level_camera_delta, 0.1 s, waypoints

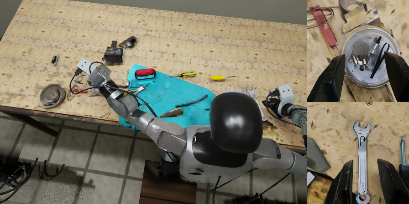R 483 780 330, -16 75 64, 97 1 23, 27. L -271 795 442, -45 84 31, 55 -2 83, 45. Camera 860, 0 92 38, 100 0 0

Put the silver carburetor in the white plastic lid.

R500500500500499501501 L497484495497500501500
